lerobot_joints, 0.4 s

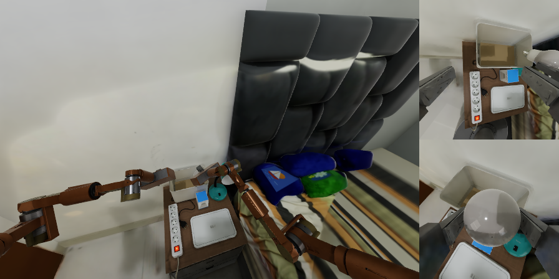R joints 145 -106 -97 -65 8 65 -11, 675 50 252, 49 42 -76, 65 -76 0, 56. L joints 36 67 -30 -110 -24 86 -98, 603 223 300, 48 -14 -87, 22 -94 27, 82. Base. Camera 160 1 938, 78 -2 -62, -2 -100 1
{"right_j1.pos": 144.6, "right_j2.pos": -106.3, "right_j3.pos": -96.5, "right_j4.pos": -64.6, "right_j5.pos": 8.4, "right_j6.pos": 64.8, "right_j7.pos": -10.6, "right_grip.pos": 67, "left_j1.pos": 36.1, "left_j2.pos": 66.6, "left_j3.pos": -30.2, "left_j4.pos": -109.8, "left_j5.pos": -23.9, "left_j6.pos": 86.2, "left_j7.pos": -98.5, "left_grip.pos": 97, "forward.pos": 0.0, "left.pos": 0.0, "turn_left.pos": 0.0}

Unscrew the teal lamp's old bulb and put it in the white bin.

{"right_j1.pos": 149.3, "right_j2.pos": -104.3, "right_j3.pos": -100.0, "right_j4.pos": -58.7, "right_j5.pos": 12.7, "right_j6.pos": 63.3, "right_j7.pos": -9.5, "right_grip.pos": 63, "left_j1.pos": 45.2, "left_j2.pos": 57.2, "left_j3.pos": -36.0, "left_j4.pos": -117.0, "left_j5.pos": -25.3, "left_j6.pos": 86.7, "left_j7.pos": -92.4, "left_grip.pos": 98, "forward.pos": 0.0, "left.pos": 0.0, "turn_left.pos": 0.1}
